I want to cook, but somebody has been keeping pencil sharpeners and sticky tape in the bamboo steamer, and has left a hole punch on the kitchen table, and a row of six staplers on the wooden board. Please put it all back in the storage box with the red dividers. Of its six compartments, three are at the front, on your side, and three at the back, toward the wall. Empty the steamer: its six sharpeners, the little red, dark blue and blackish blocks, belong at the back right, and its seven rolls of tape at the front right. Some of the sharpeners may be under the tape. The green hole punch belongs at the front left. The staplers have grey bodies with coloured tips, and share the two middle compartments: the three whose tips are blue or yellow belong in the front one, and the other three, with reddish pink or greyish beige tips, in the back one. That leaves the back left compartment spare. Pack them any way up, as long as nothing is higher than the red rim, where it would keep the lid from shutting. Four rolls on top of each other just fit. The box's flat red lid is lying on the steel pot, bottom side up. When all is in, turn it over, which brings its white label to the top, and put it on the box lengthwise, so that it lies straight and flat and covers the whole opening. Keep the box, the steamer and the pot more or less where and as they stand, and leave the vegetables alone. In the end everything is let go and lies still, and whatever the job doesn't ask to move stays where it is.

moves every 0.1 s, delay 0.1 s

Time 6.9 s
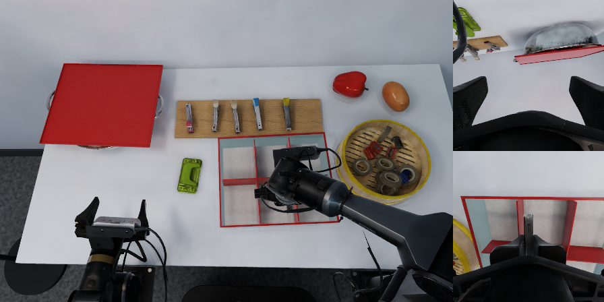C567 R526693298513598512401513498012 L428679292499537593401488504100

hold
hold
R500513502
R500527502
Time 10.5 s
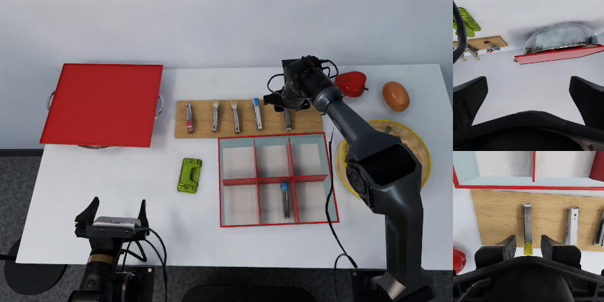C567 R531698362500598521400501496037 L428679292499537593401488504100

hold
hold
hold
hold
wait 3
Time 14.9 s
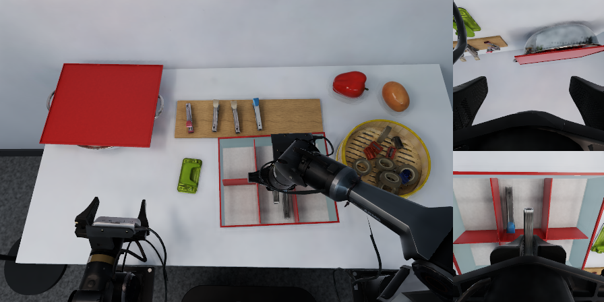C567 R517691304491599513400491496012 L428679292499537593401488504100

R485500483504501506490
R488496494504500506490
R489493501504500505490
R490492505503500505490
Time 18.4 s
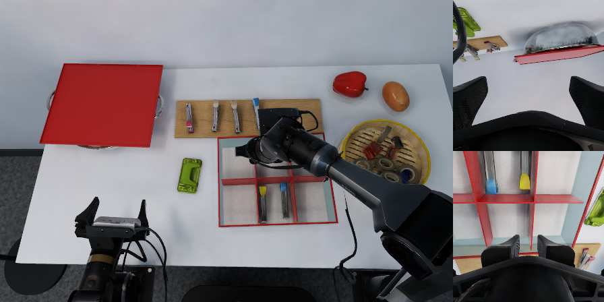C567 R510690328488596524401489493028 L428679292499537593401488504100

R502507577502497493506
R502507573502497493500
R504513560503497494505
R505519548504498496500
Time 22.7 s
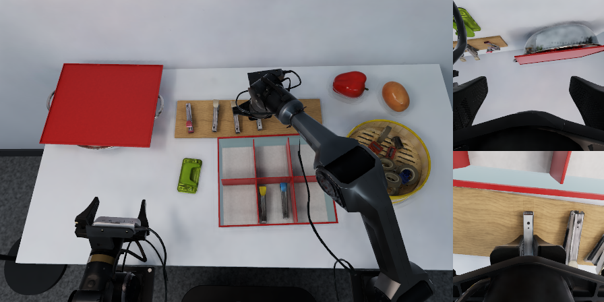C567 R510707364496596526401499488012 L428679292499537593401488504100

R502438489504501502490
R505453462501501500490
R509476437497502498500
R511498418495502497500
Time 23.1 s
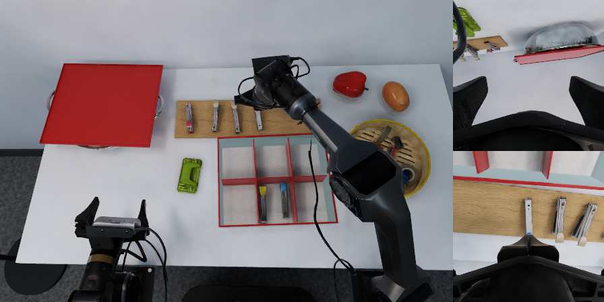C567 R512690358494595530401497490000 L428679292499537593401488504100

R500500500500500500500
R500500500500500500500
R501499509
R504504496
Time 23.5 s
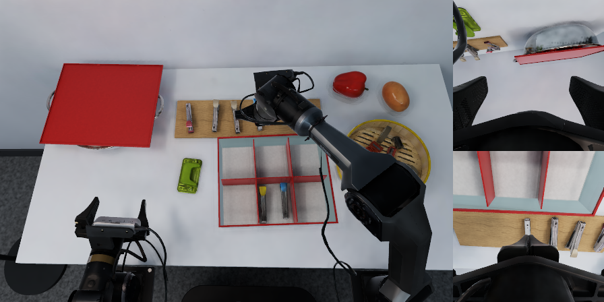C567 R512688348495596528400497492000 L428679292499537593401488504100

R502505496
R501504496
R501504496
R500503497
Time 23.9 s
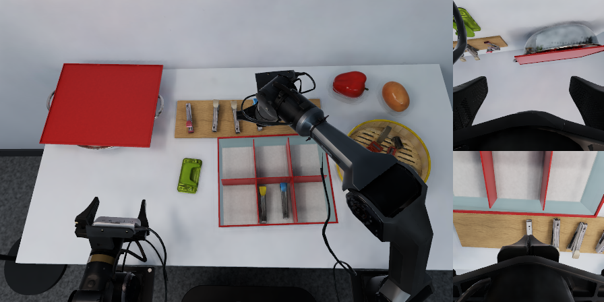C567 R513689348495596528400497492000 L428679292499537593401488504100

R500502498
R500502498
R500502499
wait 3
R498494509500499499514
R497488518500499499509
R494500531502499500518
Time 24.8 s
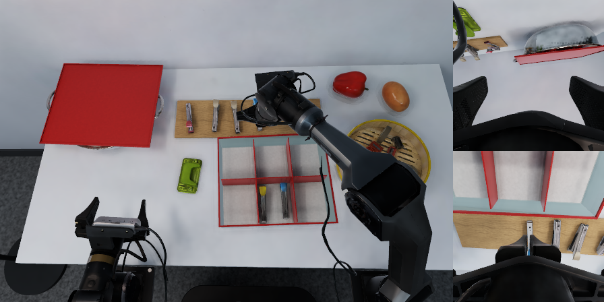C567 R512688349496596527400498491006 L428679292499537593401488504100

R493516539503499501512
R495529536502499501520
R496532530502499501513
R497524520500499500512
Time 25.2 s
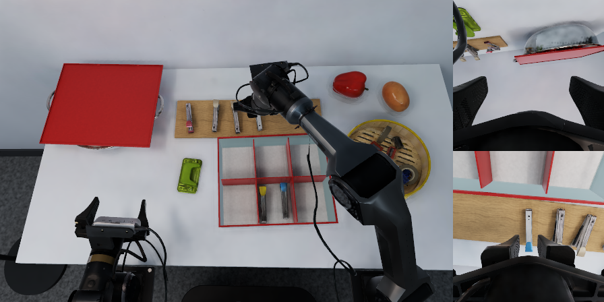C567 R511694358497596527401500489030 L428679292499537593401488504100

R497516514499500500507
R498507509
R500502506
R501499504
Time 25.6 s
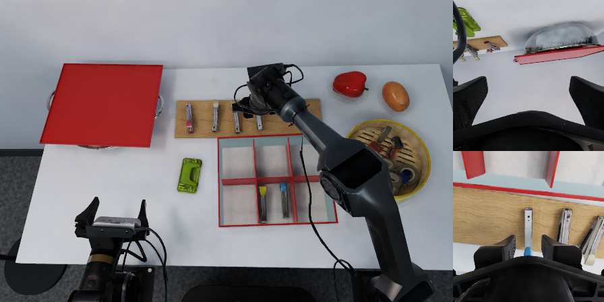C567 R510700361498597526401501488039 L428679292499537593401488504100

R501498504
R501499504
R501499504
R500499504
R500499503
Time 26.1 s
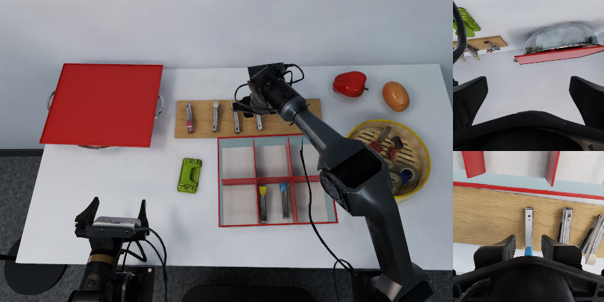C567 R511700361498597526401501488039 L428679292499537593401488504100

hold
hold
hold
R500514500498499499500
R499527500496499499500
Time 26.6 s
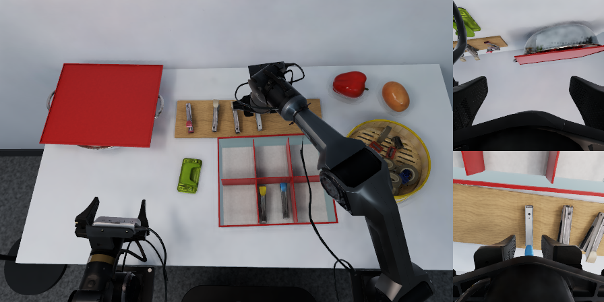C567 R510700362497597526401500489039 L428679292499537593401488504100

R500531500496500499500
R500528500
R499516501
R499510501
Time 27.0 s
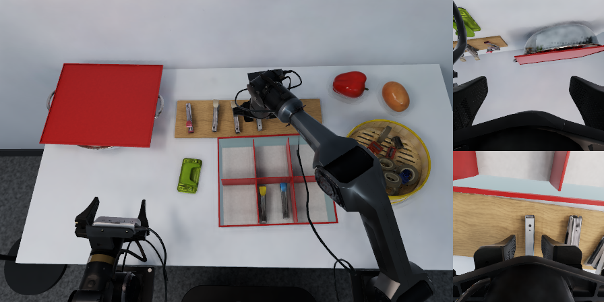C567 R511709362499598522401501488039 L428679292499537593401488504100

R500506500501500501496
R501505499
R501504499500500500490
R500500499500500500492
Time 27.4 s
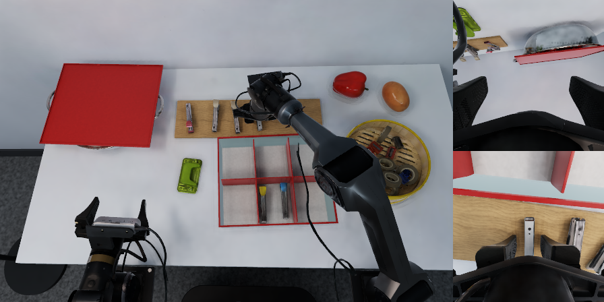C567 R511711362498597522401501488034 L428679292499537593401488504100

R500499500500500500477
R500499500500501500480
R500499500500501500481
R500499500500500500488
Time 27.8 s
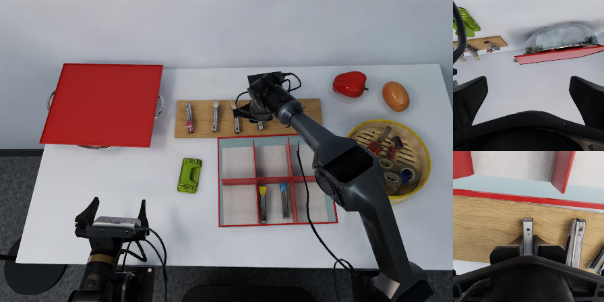C567 R511711362498597522401501488012 L428679292499537593401488504100

R500499499500500500489
R500499500500500500489
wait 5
R500486500
R500474500
R500456493504501503490
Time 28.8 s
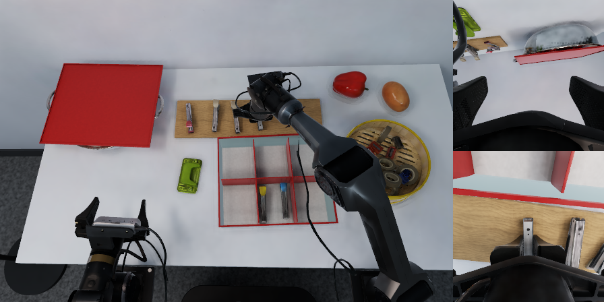C567 R511710362498598522401501488012 L428679292499537593401488504100

R501443486508501505490
R504455462504502503490
R506474440498502499490
R508492424496501497490
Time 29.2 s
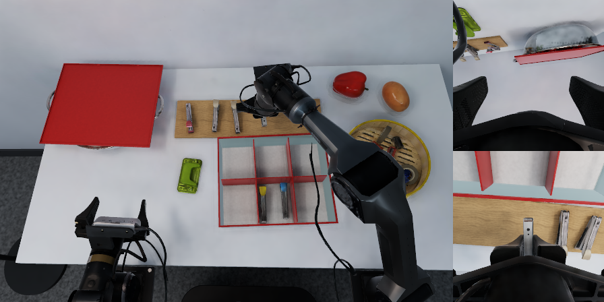C567 R513694354496597525400498491012 L428679292499537593401488504100

R509499420497501498490
R510499421500502499490
R510498423
R509498428502502501490
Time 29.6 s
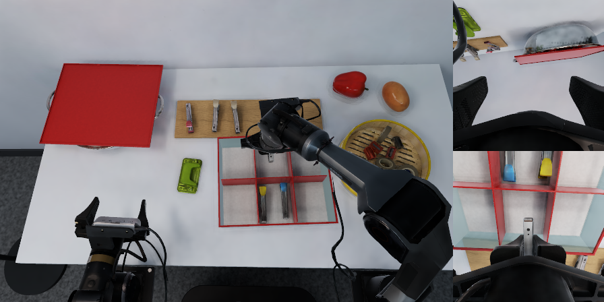C567 R516692327500598520400501494012 L428679292499537593401488504100

R509499433
R507505445502502501490
R506510455
R504511469
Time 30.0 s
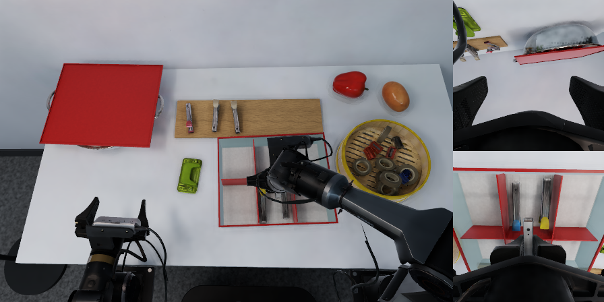C567 R519692305500598520400501496012 L428679292499537593401488504100

R503510478
R501506489
R500503495
R499501499
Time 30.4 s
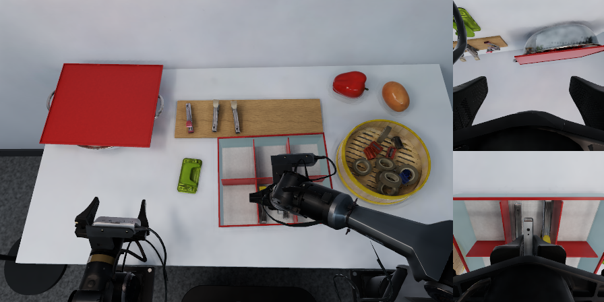C567 R520695298500598521400501498012 L428679292499537593401488504100

hold
hold
hold
hold
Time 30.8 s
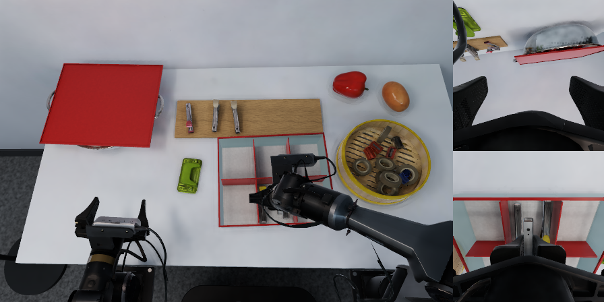C567 R520695298500598522400501497012 L428679292499537593401488504100

hold
hold
hold
hold
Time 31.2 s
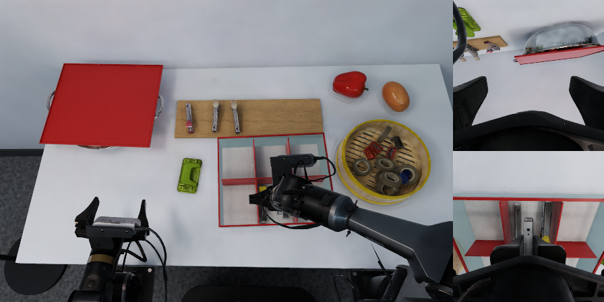C567 R520695298500597522400501496012 L428679292499537593401488504100

R499514500
R498527499500501500490
R499540499
R500547498
R501540499
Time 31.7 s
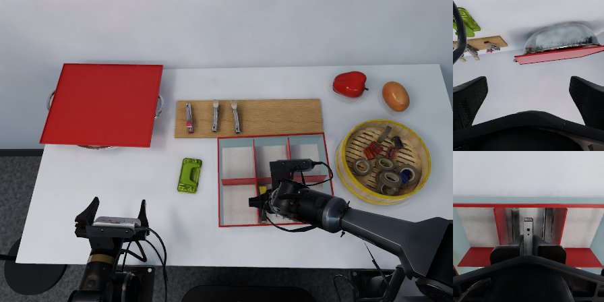C567 R520703297500597523400500497012 L428679292499537593401488504100

R500532499
R500519500
R500510500
R501505500
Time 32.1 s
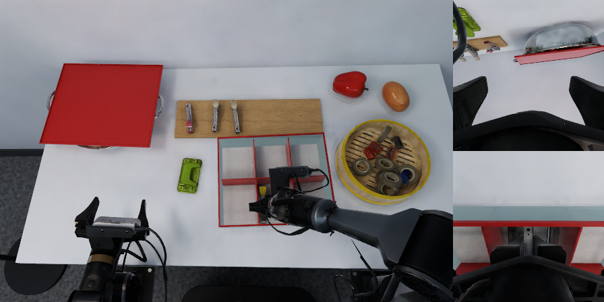C567 R520711297499597523400500497012 L428679292499537593401488504100

R502504499
R502504499
R502504499
R502504499
R501503500
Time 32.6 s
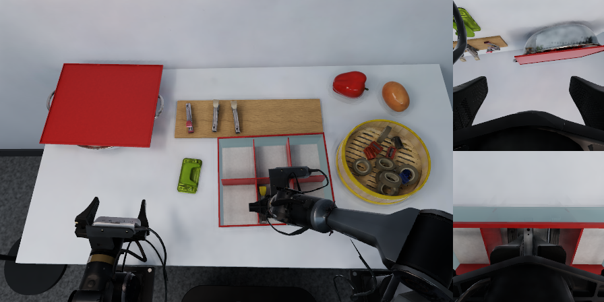C567 R520712297500597523400500497012 L428679292499537593401488504100

hold
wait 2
R500500500499500500514
R500499500500500500505
R500485500
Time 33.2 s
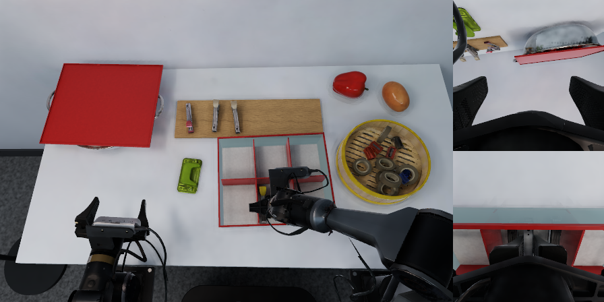C567 R520712297500597523400501497016 L428679292499537593401488504100

R499470500
R499449502499509502504
R500435502497518503500
R523446510495531504512
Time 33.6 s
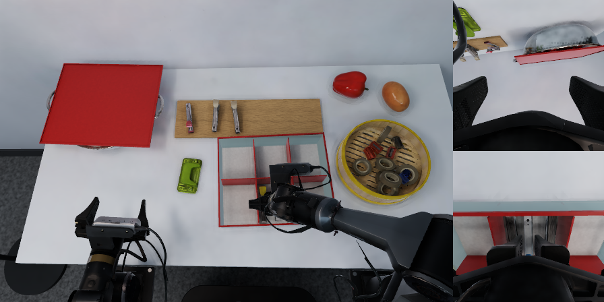C567 R520704298501597523400500501019 L428679292499537593401488504100

R546462517494541505510
R567480524493548505514
R574489527493550506510
R577494527492550506514
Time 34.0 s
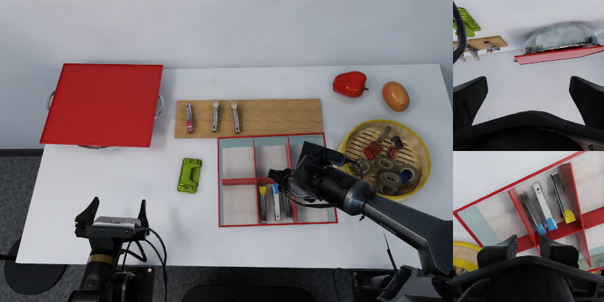C567 R534693305505599516410497544036 L428679292499537593401488504100

R578496526492550507510
R573496524493548506513
R567494524494545506509
R554494522495538505509
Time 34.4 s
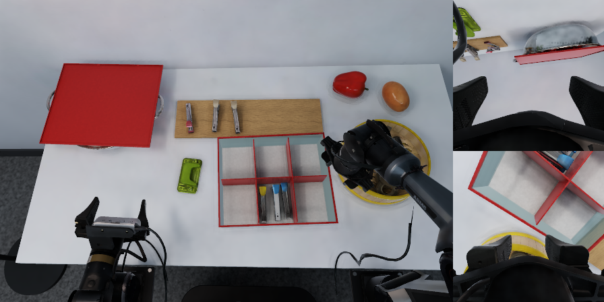C567 R560692314505600506447498585053 L428679292499537593401488504100

R544495519496532505505
R530496512497522504505
R520496508498516503500
R510496504499509503500
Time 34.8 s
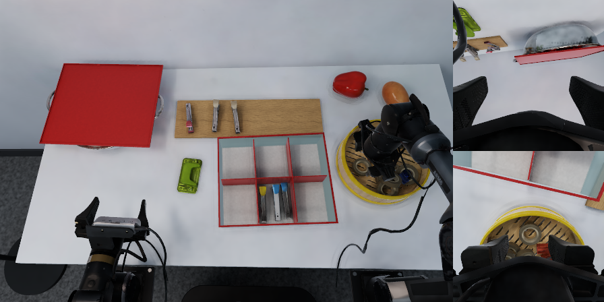C567 R575692319503600500478500598061 L428679292499537593401488504100

R503495502499505502500
R500495501
R499495500
R499496500
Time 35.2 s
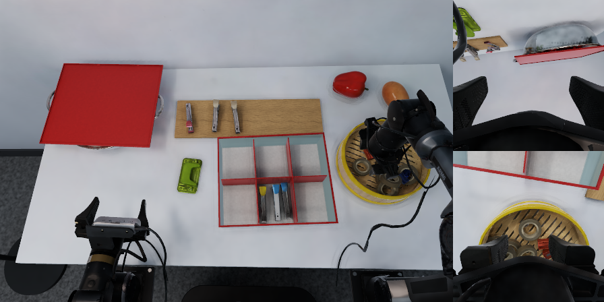C567 R577692320502600499483501598061 L428679292499537593401488504100

R499496500
R499496500
R500497500
R500498500
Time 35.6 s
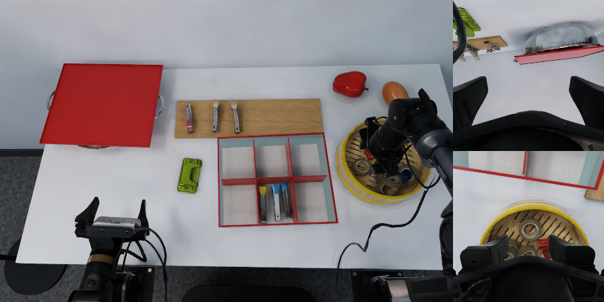C567 R577692320501600499484502599061 L428679292499537593401488504100

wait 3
R501511500
R501524499
R501536499
R501544499
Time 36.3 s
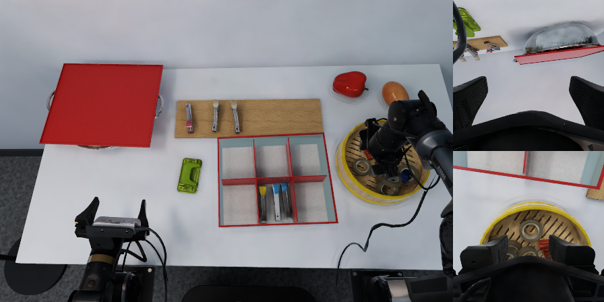C567 R577694320501600499484501599061 L428679292499537593401488504100

R501539499
R501531499
R501520499
R501514497
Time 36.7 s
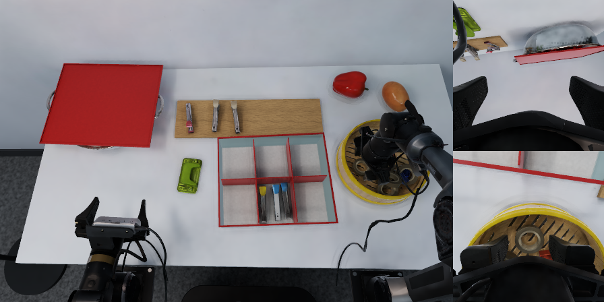C567 R577705320501600500484500599061 L428679292499537593401488504100

R500509497
R500508496
R500507496499499500492
R500506496499499500492
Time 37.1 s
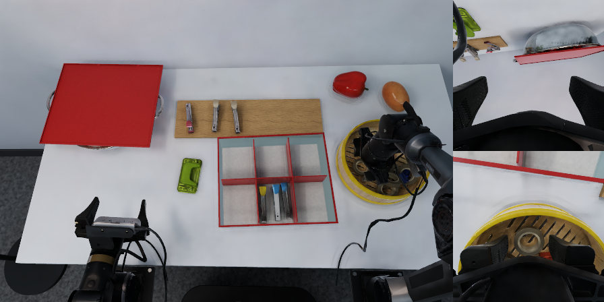C567 R577706320501600500484500599060 L428679292499537593401488504100

R500506496499500500477
R500506496499500500481
R500505497499500500460
R500504497499500500460
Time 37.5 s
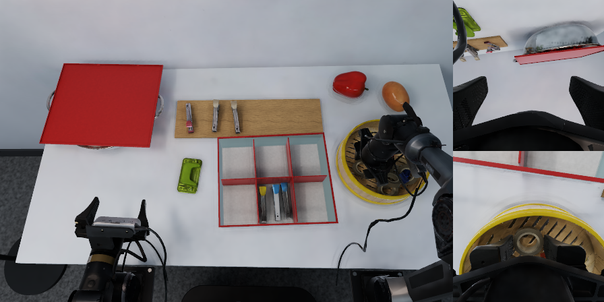C567 R577706320501600499484501599046 L428679292499537593401488504100

R500504497499500500460
R500504497
R500504497
R500504497
R500504497
R500504497
R500504497
R500504497
R500504497
R500504497
R500504497
R500504497
R500504497
R500504497
R500504497
R500504497
R500489498
R500474498
R499459499500490500490
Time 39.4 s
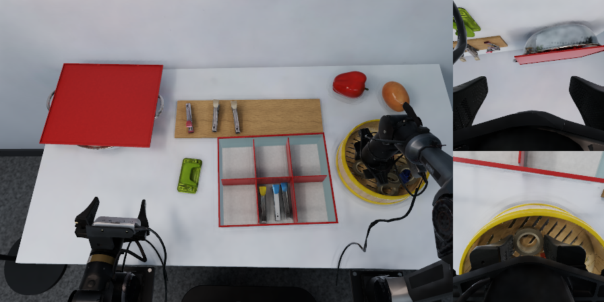C567 R577706320501600499484501599045 L428679292499537593401488504100

R498446501501480500490
R485455497501466500490
R472468489501457500490
R457482482500451500490
